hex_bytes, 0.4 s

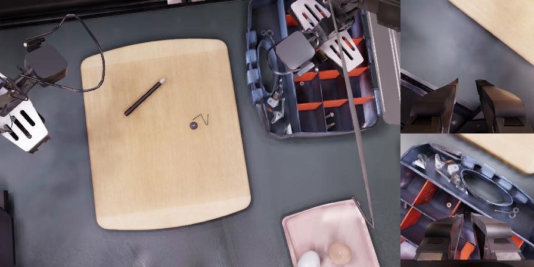R 190 827 268, -25 95 -19, -61 0 79, 11. L -290 765 142, 0 100 0, 68 0 -73, 21. Camera 888, 0 99 16, 100 0 0

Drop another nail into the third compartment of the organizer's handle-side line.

8D27FF651897801654C6C80080080080080080097C
